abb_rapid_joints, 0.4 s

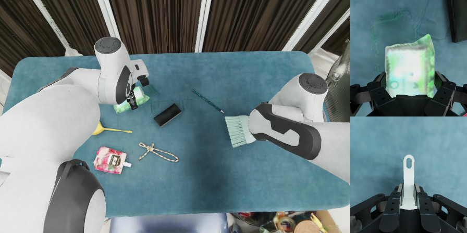R joints -2 21 -2 -128 2 150 29, 550 -287 78, 1 1 -100, -98 -19 -1, 18. L joints 0 36 -2 -103 2 139 16, 654 227 73, 0 0 -100, -90 -43 0, 76. Camera 267 44 878, 36 0 -93, 2 -100 0
T_ROB_R: MoveAbsJ [-1.8,21.5,-2.0,-127.6,2.0,149.5,28.6], vmax, fine, tool0;
T_ROB_R: g_MoveTo 17.9;
T_ROB_L: MoveAbsJ [-0.3,36.0,-1.7,-103.1,1.6,139.2,16.3], vmax, fine, tool0;
T_ROB_L: g_MoveTo 76.4;

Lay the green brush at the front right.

T_ROB_R: g_MoveTo 0.3;
T_ROB_L: MoveAbsJ [-0.3,35.5,-1.8,-103.7,1.6,139.1,16.3], vmax, fine, tool0;
T_ROB_L: g_MoveTo 36.4;
